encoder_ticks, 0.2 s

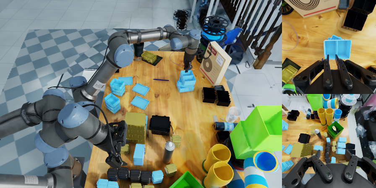R joints -72 -53 -112 -77 81 16, 369 -330 428, 48 -2 -88, -3 -100 1, 88. L joints -68 -133 -54 -83 90 14, 773 429 178, 0 0 -100, 13 -99 0, 24. Camera 426 -635 1159, 0 64 -77, 100 0 0
1224,1444,768,1172,2967,2225,88,1276,533,1438,1102,3073,2204,24

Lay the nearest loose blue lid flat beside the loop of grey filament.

1224,1444,768,1172,2967,2225,88,1326,590,1333,1151,3073,2254,24
